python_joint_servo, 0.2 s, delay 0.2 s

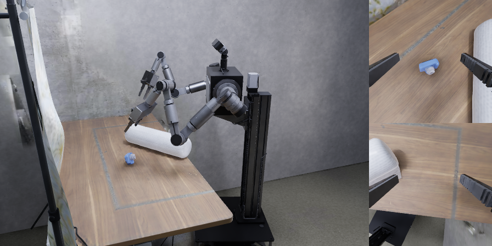R joints 165 -95 -75 -85 -4 134 -31, 602 -270 246, 43 21 -88, 43 -90 0, 92. L joints -134 -89 113 -121 -22 122 -15, 604 270 222, 55 -26 -79, -43 -90 0, 92. Torso joints 641. Base. Head 0 46. Camera 347 1904 841, -2 -94 -34, -100 2 0
right.servo_j([2.886, -1.664, -1.307, -1.492, -0.067, 2.346, -0.548])
right.gripper.move(0.092)
left.servo_j([-2.346, -1.557, 1.965, -2.117, -0.385, 2.132, -0.261])
left.gripper.move(0.092)
torso.move(0.641)
base.move(0.000, 0.000, 0.000)
head.move(0.000, 0.797)

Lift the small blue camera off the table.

base.move(0.020, 0.002, -0.015)
